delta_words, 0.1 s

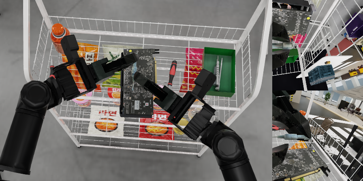R 13 958 401, -60 40 69, 53 85 -3, 36. L -4 971 470, 75 42 51, 51 -86 -4, 14. Camera 1090, 0 94 35, 100 0 0

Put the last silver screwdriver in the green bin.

R left 6 down 9 away 8 cw 1 tipleft 2 open 1 L left 1 down 3 near 1 tipright 1 close 14
